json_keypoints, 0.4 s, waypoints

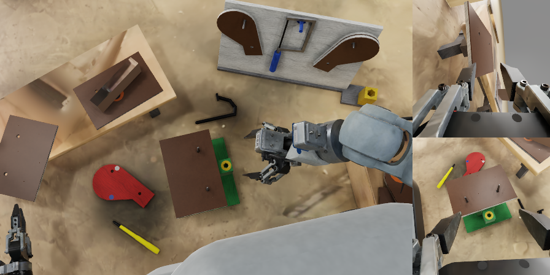R 263 -74 282, 17 59 -79, 96 -26 0, 80. L 269 472 153, 98 0 -21, 21 -17 96, 34. Camera 112 45 1191, 22 -5 -97, -21 -98 0
{"right": {"points": [243.5, -145.4, 376.1, 215.0, -60.9, 281.5, 311.6, -87.4, 281.8]}, "left": {"points": [151.6, 471.0, 177.8, 274.5, 466.9, 178.5, 263.3, 476.3, 126.5]}}

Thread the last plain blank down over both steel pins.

{"right": {"points": [243.1, -145.3, 376.1, 214.8, -60.8, 281.5, 311.2, -87.2, 281.8]}, "left": {"points": [157.9, 473.9, 133.2, 279.1, 473.3, 153.9, 276.4, 475.7, 100.3]}}
